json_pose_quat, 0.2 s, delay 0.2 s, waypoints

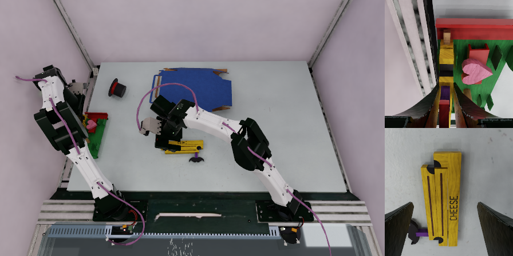R 272 120 62, 1 39 -92, 100 2 2, 82. L 375 528 76, 11 -1 -99, -4 -100 1, 16. Camera -163 11 941, 49 3 -87, 0 -100 -3
{"right": {"position": [0.272, 0.120, 0.062], "rotation": [0.138, -0.683, -0.702, -0.146], "gripper": 0.082}, "left": {"position": [0.375, 0.528, 0.076], "rotation": [0.004, 0.998, -0.022, 0.054], "gripper": 0.016}}

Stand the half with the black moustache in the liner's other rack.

{"right": {"position": [0.266, 0.118, 0.039], "rotation": [0.136, -0.688, -0.701, -0.129], "gripper": 0.083}, "left": {"position": [0.375, 0.529, 0.077], "rotation": [0.003, 0.998, -0.021, 0.054], "gripper": 0.000}}
